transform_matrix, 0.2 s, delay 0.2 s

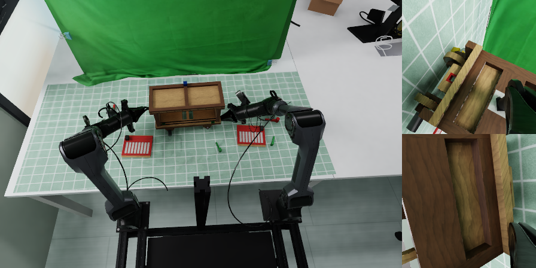R 393 -88 66, 14 81 -57, -10 -56 -82, 0. L 408 271 128, 68 -65 -33, 47 4 88, 6. Camera -170 45 951, 48 -3 -88, -5 -100 1
right matrix: 0.985 -0.104 0.136 0.393 -0.171 -0.560 0.810 -0.088 -0.009 -0.822 -0.570 0.066; gripper: 0.000
left matrix: 0.561 0.472 0.680 0.408 0.757 0.040 -0.652 0.271 -0.335 0.881 -0.335 0.128; gripper: 0.006

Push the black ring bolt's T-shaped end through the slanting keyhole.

right matrix: 0.984 -0.103 0.145 0.395 -0.178 -0.567 0.804 -0.107 0.000 -0.817 -0.576 0.064
left matrix: 0.557 0.471 0.684 0.409 0.760 0.041 -0.648 0.273 -0.334 0.881 -0.335 0.128; gripper: 0.000
